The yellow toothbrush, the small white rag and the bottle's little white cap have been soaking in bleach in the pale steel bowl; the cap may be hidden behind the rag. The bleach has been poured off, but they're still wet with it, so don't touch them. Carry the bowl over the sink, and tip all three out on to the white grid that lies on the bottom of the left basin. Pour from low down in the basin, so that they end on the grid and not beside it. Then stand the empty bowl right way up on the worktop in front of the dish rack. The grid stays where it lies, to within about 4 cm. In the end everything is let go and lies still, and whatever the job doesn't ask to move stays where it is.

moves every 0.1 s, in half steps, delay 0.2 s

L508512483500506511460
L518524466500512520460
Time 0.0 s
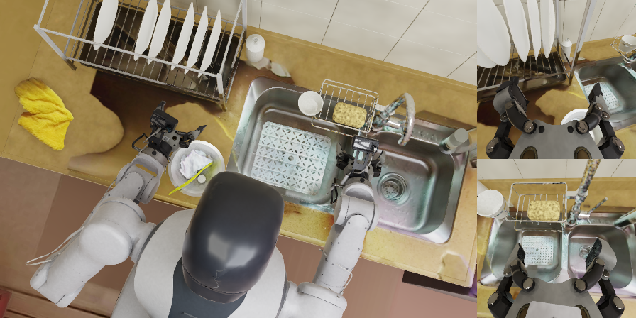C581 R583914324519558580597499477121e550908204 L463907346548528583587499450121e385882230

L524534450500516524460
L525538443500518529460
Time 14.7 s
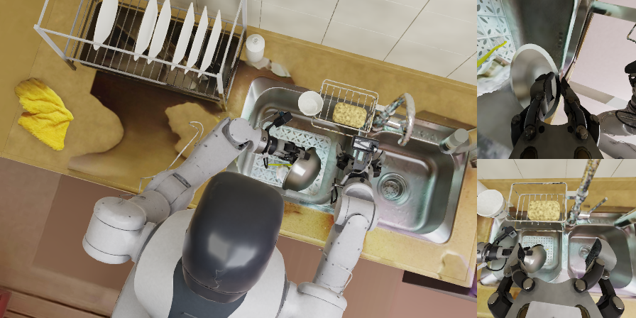C581 R583914324519558580597499477121e550908204 L553960322590537475539408504011e451897285

hold
hold
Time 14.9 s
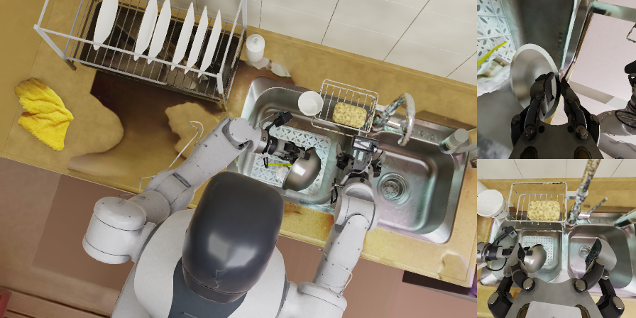C581 R583914324519558580597499477121e550908204 L553960322590536475539408504011e451897284

L502480495512498492490
L506458489525498487490
L504448474532500488490
L502444471535500491490
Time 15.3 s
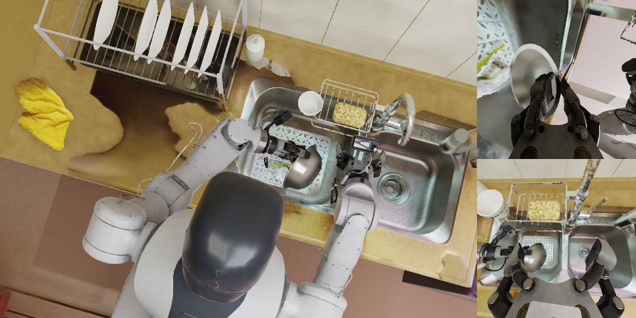C581 R583914324519558580597499477121e550908204 L554957322591535478535407499011e449899282

L500440470536502497490
L496442467538502501490
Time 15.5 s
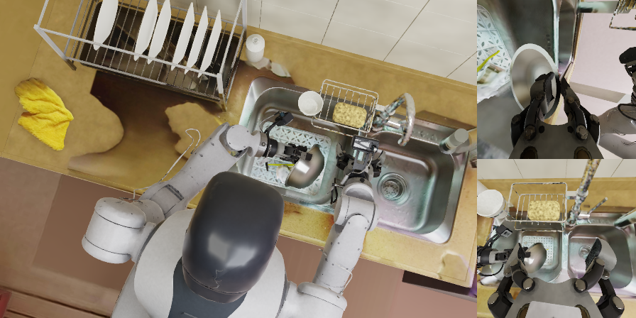C581 R583914324519558580597499477121e550908204 L554951320593534483532406488011e445901276

L490442472538502503490
L481446473537504505490
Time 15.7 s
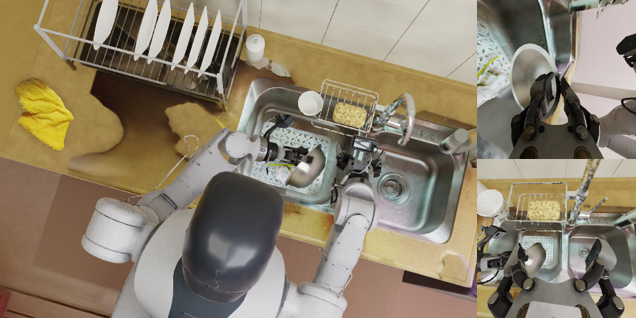C581 R583914324519558580597499477121e550908204 L554945318593536487532408475011e441903270

L472450482538504507490
L467452486537504510490
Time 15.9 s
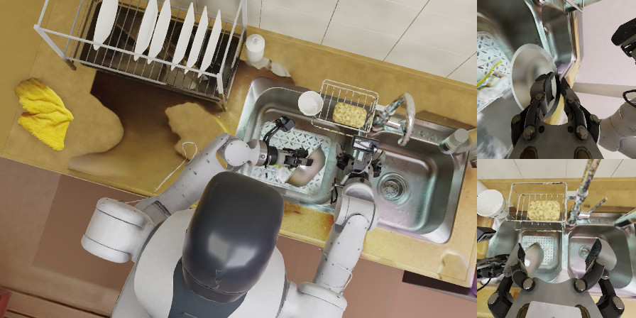C581 R583914324519558580597499477121e550908204 L553939315592539491533413462011e437904266

L458458488534504513490
L452460491534504513490
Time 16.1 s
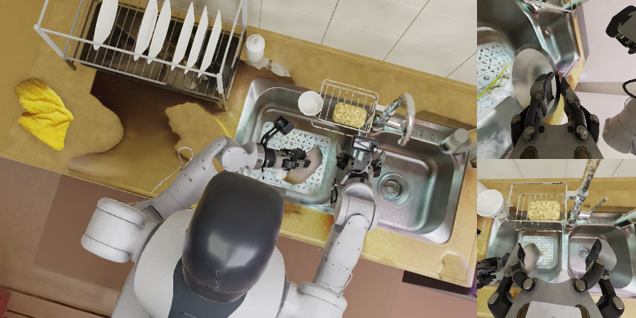C581 R583914324519558580597499477121e550908204 L550934314590543496535421450011e432905264

L444468492534504518490
L438472493533502520490
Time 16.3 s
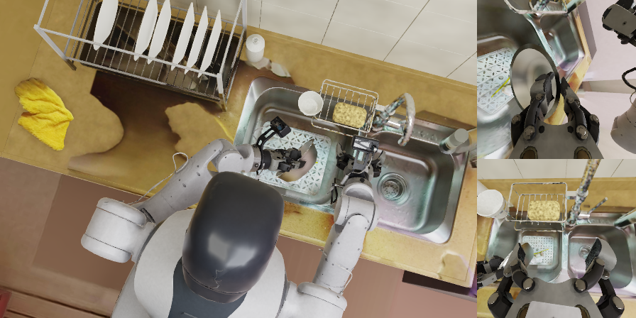C581 R583914324519558580597499477121e550908204 L545930313588547501538429441011e427905263

L435476496530502519490
L431480498529500520490
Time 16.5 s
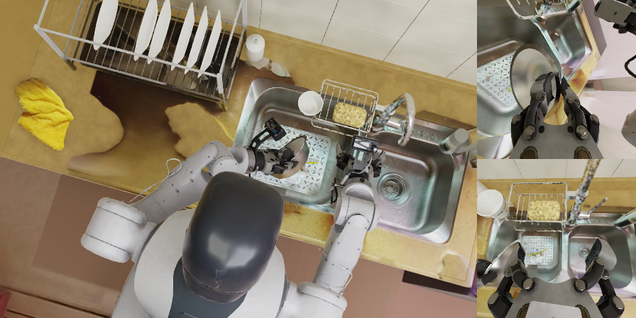C581 R583914324519558580597499477121e550908204 L539927313584553506543440432011e421904262

L455488498519500513490
L455492496516500512490
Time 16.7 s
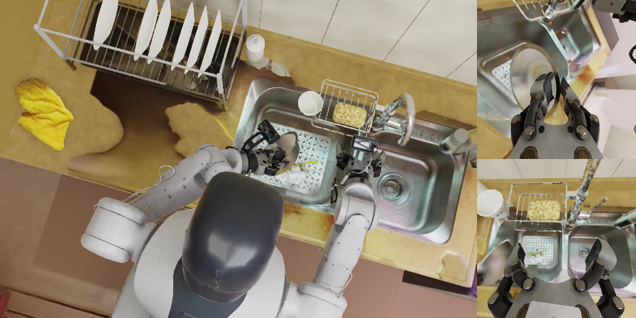C581 R583914324519558580597499477121e550908204 L532925313580558512547451426011e416904262

L437496502522498519490
L448496501518500516490
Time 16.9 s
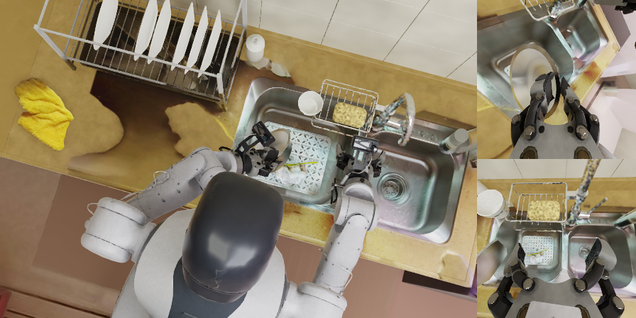C581 R583914324519558580597499477121e550908204 L527923313577561517549459423011e411903262

L449498499516500517490
L435502503518496520490
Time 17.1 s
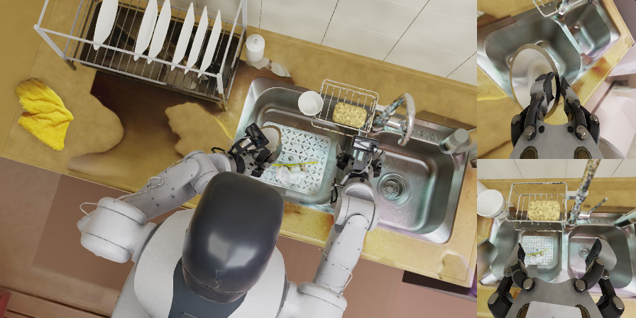C581 R583914324519558580597499477121e550908204 L521923314573565522552468421011e407901262

L444504501516498517490
L444506503516498517490
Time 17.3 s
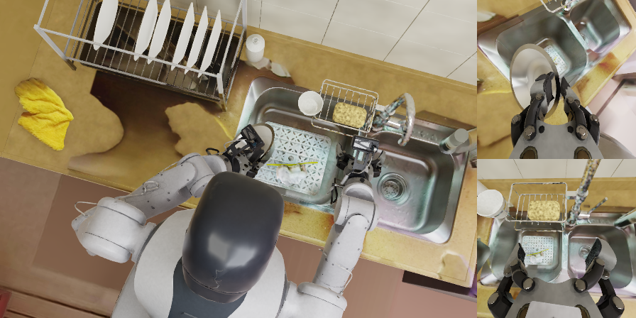C581 R583914324519558580597499477121e550908204 L515923314568568527555476420011e403900262

L434510505518496520490
L440510503515496519490
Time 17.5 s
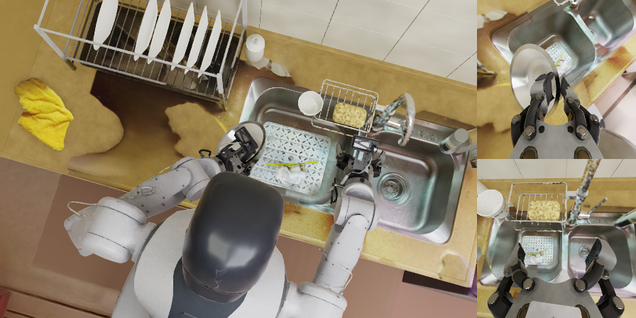C581 R583914324519558580597499477121e550908204 L509923315564570532557485419011e398898262

L441512505513498518490
L433512508515496519490
